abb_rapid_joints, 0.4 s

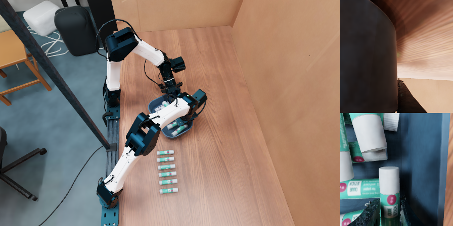R joints 41 139 119 -63 -12 -73, 355 98 44, -5 23 -97, 92 40 5, 18. L joints 14 105 55 -31 49 -111, 342 208 58, 28 -70 -66, 87 47 -13, 4. Camera 242 -423 1034, 5 50 -87, 99 -10 -1
T_ROB_R: MoveAbsJ [40.8,138.6,118.6,-62.9,-11.9,-72.8], vmax, fine, tool0;
T_ROB_R: g_MoveTo 17.9;
T_ROB_L: MoveAbsJ [13.9,105.4,54.6,-31.0,48.5,-110.9], vmax, fine, tool0;
T_ROB_L: g_MoveTo 3.9;

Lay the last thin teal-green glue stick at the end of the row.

T_ROB_R: MoveAbsJ [41.0,137.9,122.5,-66.8,-11.4,-72.1], vmax, fine, tool0;
T_ROB_R: g_MoveTo 12.6;
T_ROB_L: MoveAbsJ [13.6,105.6,54.3,-31.2,47.8,-110.8], vmax, fine, tool0;
T_ROB_L: g_MoveTo 0.0;
